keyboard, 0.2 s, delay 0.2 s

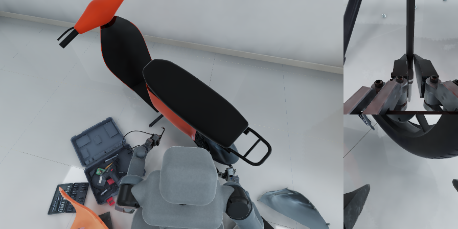R 404 1419 376, -14 59 80, 98 -1 18, 101. L -92 1408 632, 45 56 69, 80 9 -60, 9. Camera 1515, 0 86 52, 100 0 0

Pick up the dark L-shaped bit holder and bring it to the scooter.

L> d5 f18 w11 q1 l1 x9
